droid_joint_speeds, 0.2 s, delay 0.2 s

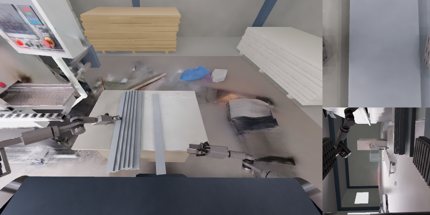R joints -107 77 72 -80 135 67 -42, 299 -168 145, 14 99 -5, 1 -5 -100, 67. L joints 67 64 -40 -78 -32 26 -71, 572 364 30, 52 -35 -78, 9 -88 46, 79. Torso joints 103. Base. Head 0 49. Camera 59 1 793, 65 0 -76, 0 -100 1

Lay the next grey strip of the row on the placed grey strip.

[0.00, 0.00, 0.00, 0.00, 0.00, 0.00, 0.00, 0.15, 0.00, 0.00, 0.00, 0.00, 0.00, 0.00, 0.00, 0.76, 0.000, 0.000, 0.000, 0.00, 0.00, 0.00]
